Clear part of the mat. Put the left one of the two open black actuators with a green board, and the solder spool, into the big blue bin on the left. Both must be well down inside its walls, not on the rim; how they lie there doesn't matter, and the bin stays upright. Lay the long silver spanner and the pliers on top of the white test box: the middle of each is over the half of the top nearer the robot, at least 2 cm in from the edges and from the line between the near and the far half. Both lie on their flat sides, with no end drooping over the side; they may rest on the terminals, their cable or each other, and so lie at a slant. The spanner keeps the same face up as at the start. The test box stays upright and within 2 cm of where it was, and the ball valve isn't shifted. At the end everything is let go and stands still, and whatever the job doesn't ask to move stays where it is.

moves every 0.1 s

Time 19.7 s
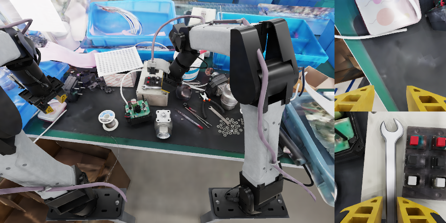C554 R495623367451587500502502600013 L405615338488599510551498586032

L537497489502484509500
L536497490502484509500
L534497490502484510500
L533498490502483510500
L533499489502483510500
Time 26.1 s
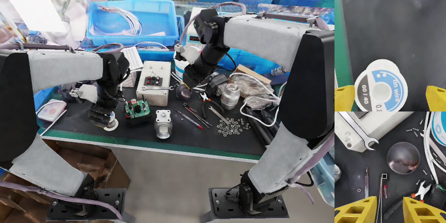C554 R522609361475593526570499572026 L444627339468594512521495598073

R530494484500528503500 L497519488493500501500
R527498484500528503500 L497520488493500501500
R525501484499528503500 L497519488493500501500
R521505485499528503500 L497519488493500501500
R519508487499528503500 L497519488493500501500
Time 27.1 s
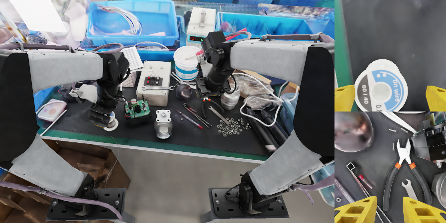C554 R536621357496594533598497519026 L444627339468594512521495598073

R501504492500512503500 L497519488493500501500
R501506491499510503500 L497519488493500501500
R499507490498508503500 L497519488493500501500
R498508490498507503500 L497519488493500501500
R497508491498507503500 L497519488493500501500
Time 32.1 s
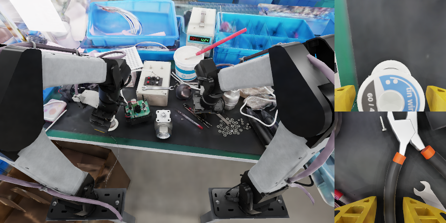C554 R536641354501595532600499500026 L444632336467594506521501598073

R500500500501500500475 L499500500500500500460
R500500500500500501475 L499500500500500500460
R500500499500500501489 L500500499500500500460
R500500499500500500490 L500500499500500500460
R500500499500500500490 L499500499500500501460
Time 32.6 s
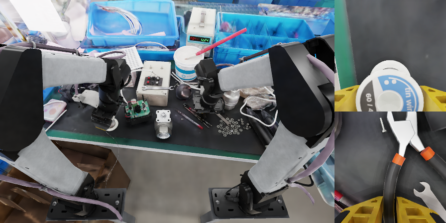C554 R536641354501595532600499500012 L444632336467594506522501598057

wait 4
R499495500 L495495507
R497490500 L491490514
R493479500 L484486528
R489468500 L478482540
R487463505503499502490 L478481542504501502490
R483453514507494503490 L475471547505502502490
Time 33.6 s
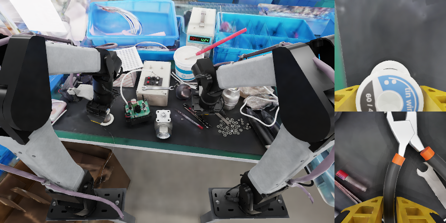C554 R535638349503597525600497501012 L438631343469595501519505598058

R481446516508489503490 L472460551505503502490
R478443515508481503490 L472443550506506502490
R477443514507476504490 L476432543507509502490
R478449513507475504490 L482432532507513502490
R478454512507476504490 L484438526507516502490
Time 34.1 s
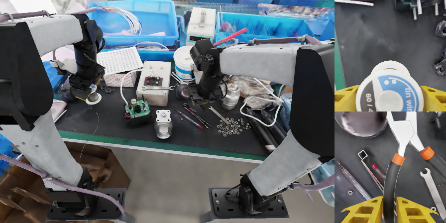C554 R529624351496596526598499521012 L428613355469595503526505597058

R479458510506477503490 L486443520506517502490
R478461509506478503490 L476454520506517502490
R477462510506478504490 L467463525507516502490
R477464510506479504490 L459470524506516502490
R481471509505484503490 L471475522506513502490
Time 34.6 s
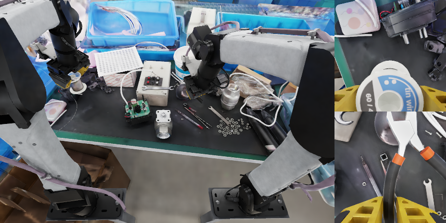C554 R524615353489596526590499543012 L416604359470595508540505591058

R479475508504484503490 L472480522506514502490
R477479507503483503490 L470481524506515502490
R474479509503481503490 L462480528507515502490
R479482508503484503490 L469479523506512502490
R477484508503484503490 L470479523506513502490
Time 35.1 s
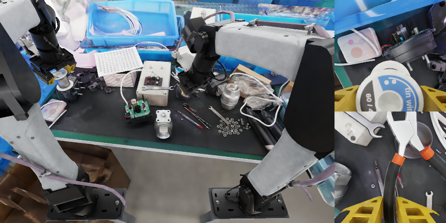C554 R518612354483596524582500558012 L403605363472595511552506585058

R475485508502483502490 L468479525507514502490
R470486509502481502490 L461478528508515502490
R476486507502485503490 L469478523508512503490
R476487507503484503490 L469478523507512503490
R474486507502483503490 L468477526507514503490
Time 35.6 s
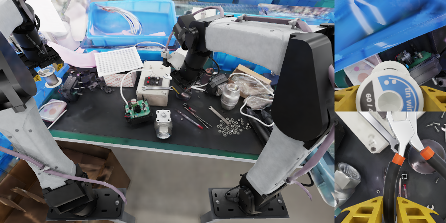C554 R511611355479596520571500571012 L390605368474595515563505578058

R469487509502481503490 L462477528508515502490
R475487507502485504490 L470478520507512503490
R475489506502485504490 L470478520507512503490
R474490506502483503490 L468476523508513503490
R470491506502481503490 L461475528510515504490
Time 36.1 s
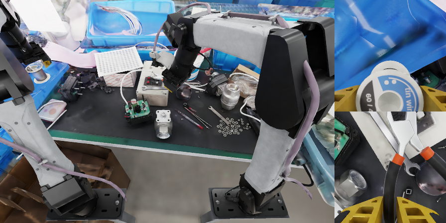C554 R503611357476596516557501582012 L376606373477595520572503569058

R475492504502484503490 L470477521509512504490
R476493504502484504490 L469478519510512506490
R474494505502483504490 L468477522512514507490
R470496505502481504490 L462476527514516509490
R476495503501485504490 L471476522513512508490
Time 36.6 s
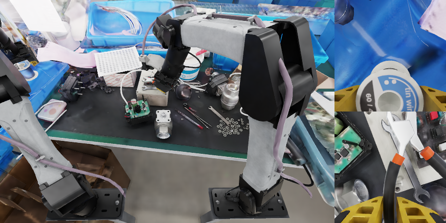C554 R496614358473596512543501590012 L363607377476593527579503561058

R484492502501489504490 L478489518509513506490
R490488502502494504490 L483500518507516504490
R491486503502495504490 L483507520507518503490
R491487503502496504490 L488514516505517501490
R491487503502497504490 L492513514504515501490
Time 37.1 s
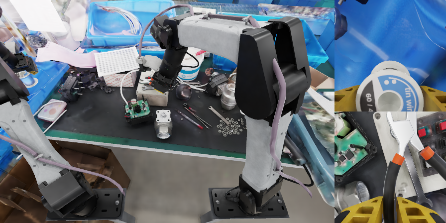C554 R493614358471595510536501593012 L355619379481594530588503547058

R493490502501498503490 L497508514505514501490
R495494501 L500502514505512501490
R497497500 L501503511504508499490
L501504509503505499490
R500502499 L499503509503503499490
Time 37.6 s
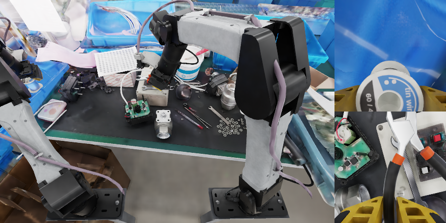C554 R492611359469594510535501594012 L356628380486595529592502538058

R501502500 L499499510504502499490
L498494510505502500490
L498490511505502500490
L498491511505502500490
L497494512504502500490
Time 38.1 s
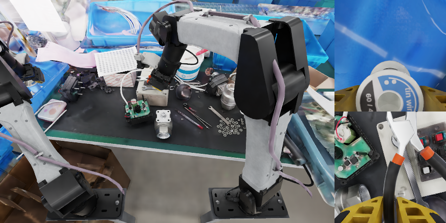C554 R492612359469595510534502594012 L356631380487595527593502538058

L497497511504502499490
L498498511504502499490
L498498511504502499490
L498498511504501500490
L498498511505501500490
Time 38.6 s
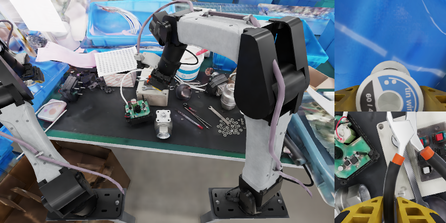C554 R492612359469595510534502594012 L356631380488596526593501537058

L498499510505501500490
L498499510504501500490
L500498508503501499490
L500498507503501499490
L501498505
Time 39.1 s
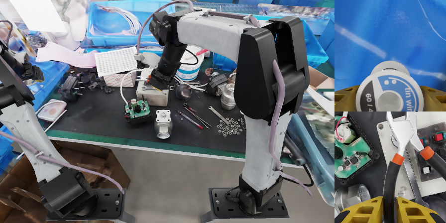C554 R492612359469595510534502594012 L355631381488595528593501537058

L501498504
L502499503
L502498503
L502498503
L502499502
L501498502
hold
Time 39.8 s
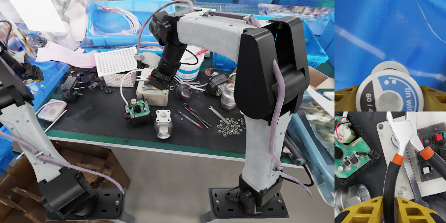C554 R492612359469595510534502594012 L355631382489595530593500537058

hold
hold
hold
hold
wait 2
R497505503505499500490 L500499499500500501520
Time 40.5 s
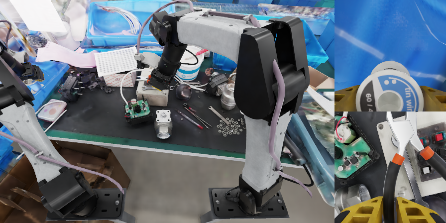C554 R492612359469595510534502594012 L355631382489595530593499537058

R495511507509499501490 L499499499499500501520
R494517506511499500490 L500499498499500500516
R497520498510499498490 L500501495
R496517501510499498490 L499497497500499502500
R498511500509499499490 L499492498503499504500
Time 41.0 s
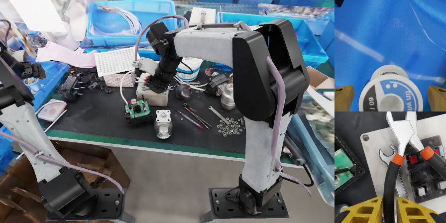C554 R488619363467592523534489593012 L354631384488594533593499536076

R499505501507499500490 L499481497504499505500
R500504499504499499490 L500460495505499505500
R500501499503499499490 L501439495506499506500
R499502499503499499490 L503433493505499506500
R499504499503499500490 L505439490503499504500
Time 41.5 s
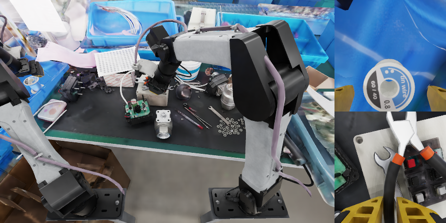C554 R488621365467591526534486593012 L356623382487593534593500536076

R499504499 L501453494504499504500
R499504497 L500457495504499505500
R500503496 L502458494503499504500
R500503497 L503457493503500504500
R500504497 L500455495504499505500
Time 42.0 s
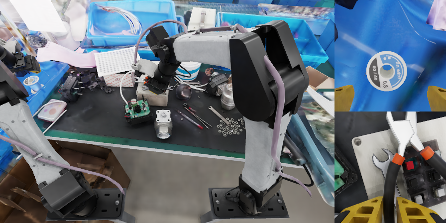C554 R487621365467590527534485593012 L357617380488593534593499536076

R500504497 L500457496504499505500
R501502496 L500460496504499505500
R501502497 L500463496504499505500
R501502497 L500464495503499504500
R501501497 L500463495504499504500
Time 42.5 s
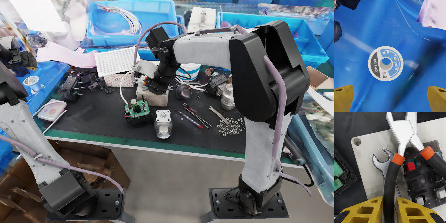C554 R487622365467590528534484593012 L358611378488593534593499536076

R501501497 L499465497504499505500
R500501497 L500474497503499504500
R500501497 L499475497503499504500
R501501497 L499476497503499504500
R500501497 L499476497503499504500
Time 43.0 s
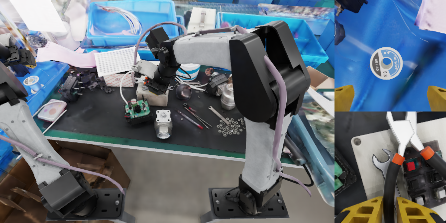C554 R487622365467590528533483593012 L358609378487593534593499536076

R500501497 L499476497503499504500
R500501498 L499476497503499504500
R500500498 L499478497503499504500
R500500498 L499485498502499503500
R500500498 L499496498
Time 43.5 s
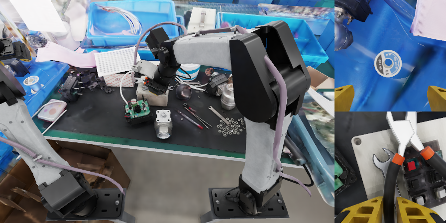C554 R487622365467590528533483593012 L359601378483591539593501536076

L499507498
L499511498497500499500
L499510498
L499508499
L500508500
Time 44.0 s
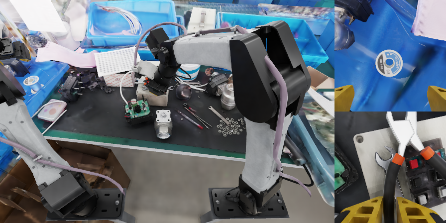C554 R488622364467590528533484593012 L358601378483591538593502537076

L500507500
L500507500
L499506501
L499506502
L499505502
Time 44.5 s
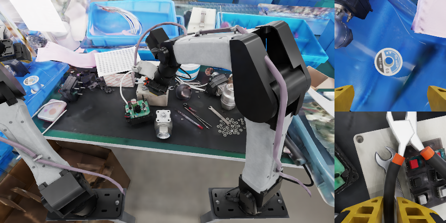C554 R488622364467590528533484593012 L359603378484592537593502536076

L499502501
L499498501
L499497501
L500498501
hold
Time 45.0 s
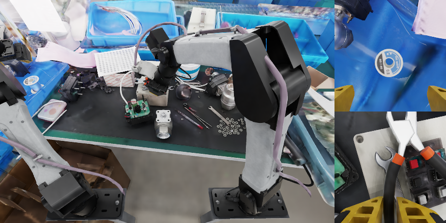C554 R488622364467590528533484593012 L358603378484591537593502536076

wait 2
R499500500500500500514
R499500500500500500512
R500500500500500500509
R502500502
R503500503
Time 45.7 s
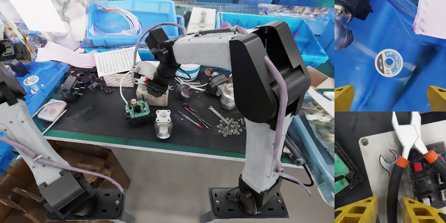C554 R487622364466590526532485593023 L358603378484591537593502536076

R503500503
R503500503
R503500503
R502497503
R501494503
R500491504
R498487506
R497477508
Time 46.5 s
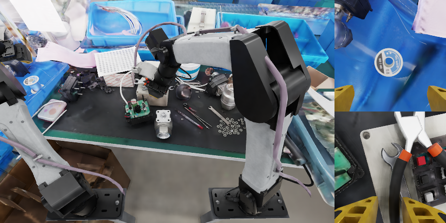C554 R488622362469592524532486594023 L358603378484592537593502536076

R496468509503500501500
R501459502504500502500
R507454493505500503500
R516450481505500503500
R521447474505501503500
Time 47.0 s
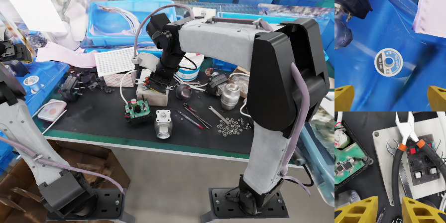C554 R491608358468591525532486594023 L358603378484592537593502536076

R517465480503501502500
R509485492
R504500499
R503505499
R503503500
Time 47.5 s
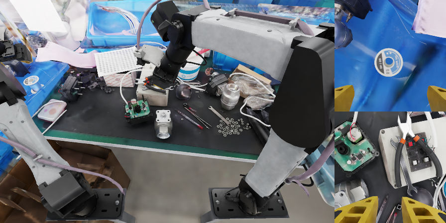C554 R494601354466590528533484593023 L358603378484592537593502536076

R503503500
R502503500
R501502500
hold
hold
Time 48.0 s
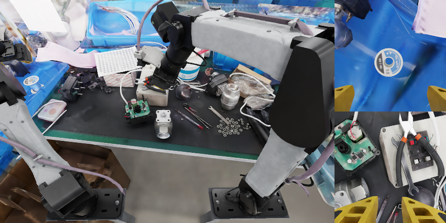C554 R494601354467590527533484593023 L358603378484592537593502536076

hold
hold
hold
hold
hold
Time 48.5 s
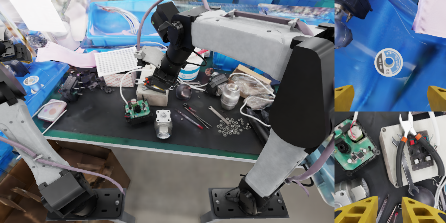C554 R494601354467590527533484593023 L358603378484592537593502536076

hold
hold
hold
hold
hold
